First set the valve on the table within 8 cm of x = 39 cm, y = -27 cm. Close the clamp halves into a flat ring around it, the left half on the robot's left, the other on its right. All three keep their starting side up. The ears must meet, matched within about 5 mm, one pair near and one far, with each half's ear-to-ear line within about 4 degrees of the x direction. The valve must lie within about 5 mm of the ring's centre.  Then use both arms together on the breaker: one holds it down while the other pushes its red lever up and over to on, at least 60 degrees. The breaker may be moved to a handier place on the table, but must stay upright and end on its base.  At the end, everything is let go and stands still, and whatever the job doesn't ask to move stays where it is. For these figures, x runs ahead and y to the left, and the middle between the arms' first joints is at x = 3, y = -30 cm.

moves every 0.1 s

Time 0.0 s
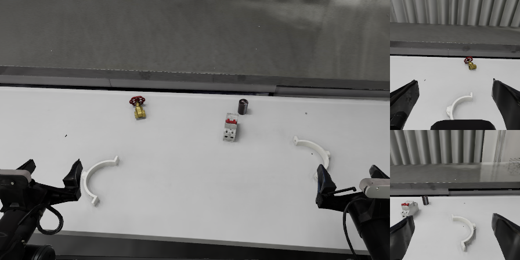C550 R572625331500514599600504500096 L423627338505521598600500495097

R503501504493501497460 L503488508493500497466
R506502509486502494460 L506476515486501494466
R508501513482503492463 L509464526483501493480
R510494516482503491483 L512454534484501492500
R511494518482502491494 L514459543483500492500
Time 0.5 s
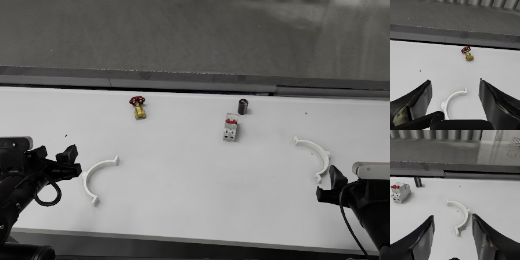C550 R574630334504537593600497497045 L426621345507544589600493496063

R512496519481502491500 L516465549482499492500
R513499520481501491500 L517475555482497494500
R513502521480500492500 L517481559483496496500
R513505522480498494500 L518491560484496497500
R512507523479498496500 L519497560485496498500
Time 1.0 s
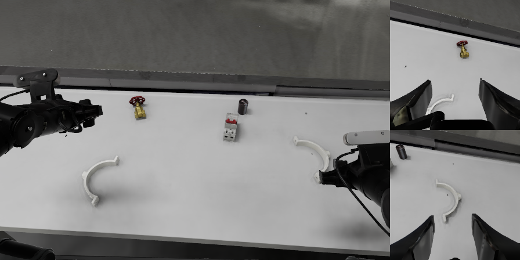C550 R579634341509564576599486500045 L434619367507570571599485504063

R511511523479497498500 L520504558486496499500
R512514523479497499500 L520508555487495500500
R513518521479497500500 L519513551488495501500
R513520521479496501500 L519516547488495501500
R513524519479495503500 L518519542490495502500
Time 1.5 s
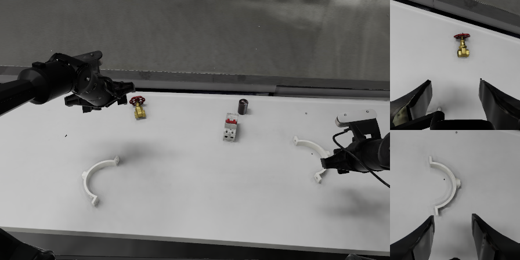C550 R585645350506586551599487510045 L444634389502586552598488515063

R512527517479495504500 L517521539491495503500
R511529515479494506500 L516522535492494503500
R511532512479494507500 L516523532492494504500
R506518506486496506500 L515523528492494504500
R501503501493498504500 L514523526493494504500
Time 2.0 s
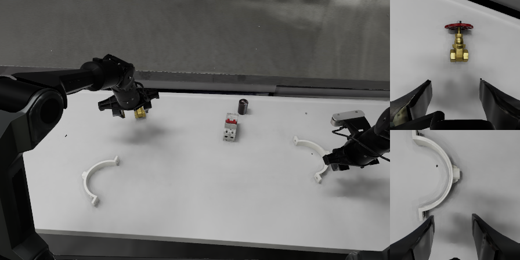C550 R590659356498596527598497519045 L452658402495594535597497523063

R497491498498499503500 L508503517497496503500
R496489497499500503500 L502482509501498503500
R496488497 L498466505504499502500
R496488497 L498461505505499502500
R496488497 L498461504505499501500
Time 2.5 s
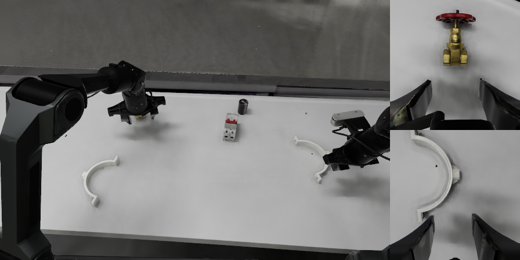C550 R591660356498596527598497519045 L454666404492595530597500526063

R496489496 L498462504504500501500
R496489496 L498462504504500501500
R496490497 L497462503504500501500
R497490497 L497463503504500501500
R497490497 L497464502504500501500
R497490497 L497463502504500501500
R496490497 L497464502504500501500
R497490497 L497464502504500501500
R497490497 L497463503504499501500
R497490498 L497463502504500501500
R496490497 L497463502504500501500
R496490497 L497464502504500501500
R496490497 L497464502504500501500
R500500500500500500500 L500500500500500500500
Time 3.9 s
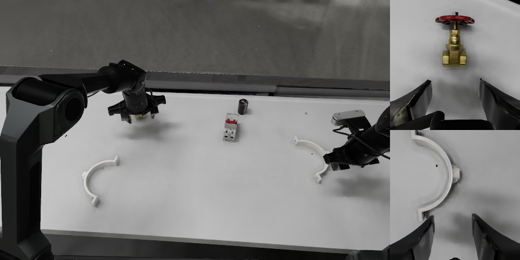C550 R591660356497596526598498518045 L454666404492595530597500526063

hold
L500491501
R498496497 L499475503503499500500
R497495496 L500469504504499500500
R497496496 L499468504504499500500
R497496496 L498461507506499500500
R497496496 L497453509509498501500
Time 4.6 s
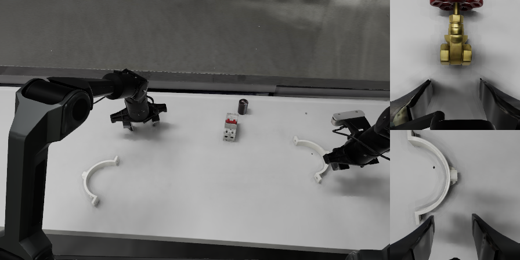C550 R591661357498596527598497518045 L454673403492596527597501525062

R497495497 L496449515511498501500
R497495497 L494445519512498501500
R497496497 L494449524511499501500
R498496497 L494452529509499501500
R498495497 L493456529508500501500
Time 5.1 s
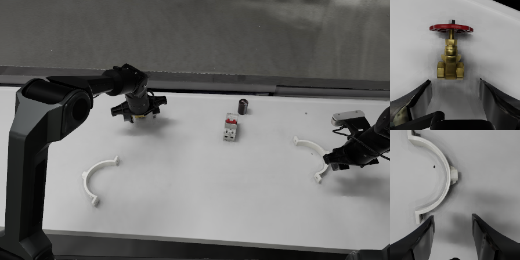C550 R591661357497596527598498518045 L454669410492594534596498527062

R498495497 L491462524505500501500
R498495497 L492464515504500501500
R498495497 L494462509504499501500
R498496497 L496459506504499501500
R498497498 L497458505505499501500
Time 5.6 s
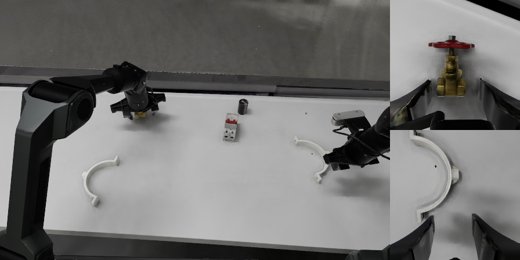C550 R591660356497596526598498518045 L453671413492594534596499526062

R499498499 L497458505505499501500
L497458505505499500500
L497458505505499500500
L497458505505499501500
L497458505505499501500
L497458505505499500500
L497458505505499500500
L497458505505499501500
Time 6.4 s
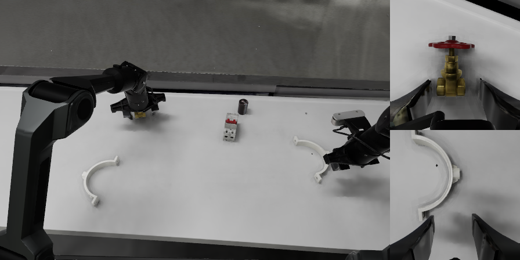C550 R591660356497596526598498518045 L453671413491594534596499526062

L497458505505499501500
L500500500500500500500
hold
L500490502
L500487502
L500487502
L498487502502500500460
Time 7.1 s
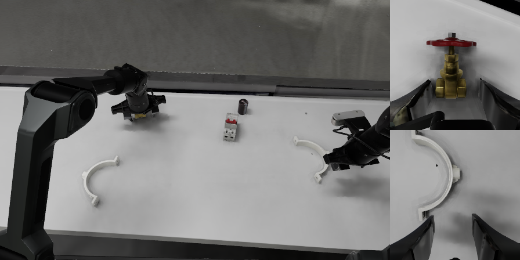C550 R591660356497596526598498518045 L452673413491594533596500526055

L496487502502500500460
L498487501501500500460
L501488498500500500468
L500488496500500501468
L500488496500500501468
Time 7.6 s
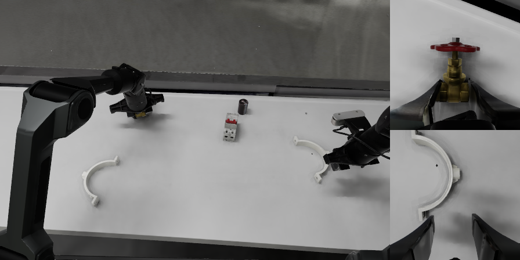C550 R591660356497596526598498518045 L451673415492593535596498526033

L500488496
L500488495
L499488495
L499488495
L499488495
L500488495
L500488495
L499488495
L499488495
L499488495
L499488495
L500488495
L499488495
L499488495
L500488495
L499473494
L499458494499501501490
L503441489499502501490
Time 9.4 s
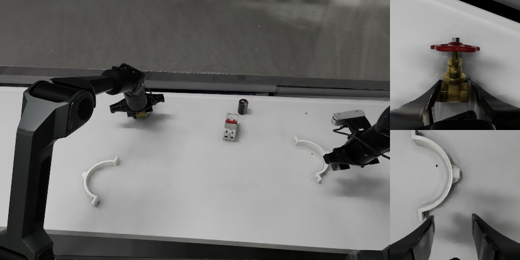C550 R591659356497596526598498518045 L452673414492594534597499525033

L507424485499502501490
L522425475501503500490
L536429469506505500490
L545441463507505499490
L547452459506504499490
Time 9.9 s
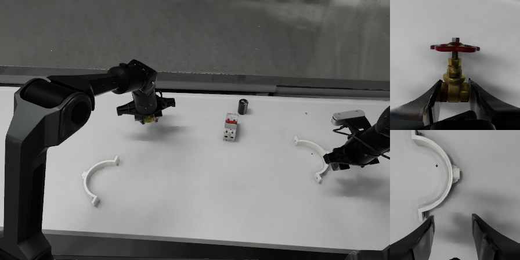C550 R591659356497596526598498518045 L463665399493596527598502520033

L545457460507504499490
L544458462508504499490
L544459462508504498490
L544460463508504498490
R497503513500498500500 L541465465507504498490
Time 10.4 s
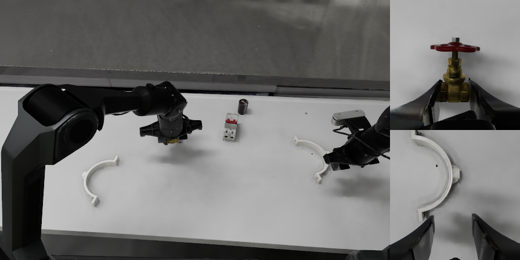C550 R591659356497596526598498518045 L481664379495596528599502513033

R495506526500497501500 L537470468507504499490
R492509536499495501500 L526480480507503499490
R490512538499495501500 L516489490506502499490
R491519530499496501500 L507493500506501499490
R493525523499497501500 L500497505505500499490
